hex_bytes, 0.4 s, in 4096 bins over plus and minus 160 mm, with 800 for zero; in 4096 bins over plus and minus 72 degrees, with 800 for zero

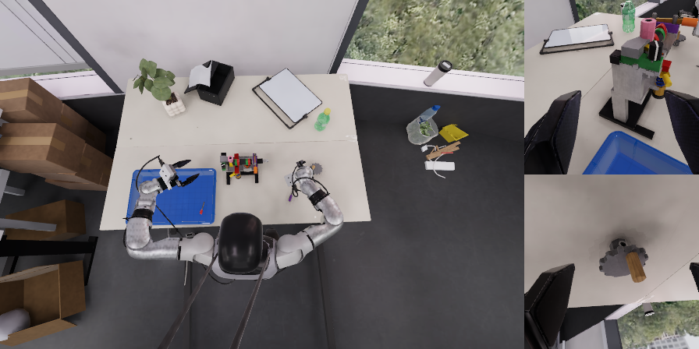R 216 972 318, 31 89 35, -41 -21 89, 82. L -253 828 283, 78 27 56, 57 6 -82, 59. Camera 1053, 1 95 30, 100 -1 0

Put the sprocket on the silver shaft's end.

7C77F69258586966DD0006D091E7598858DB7B947A
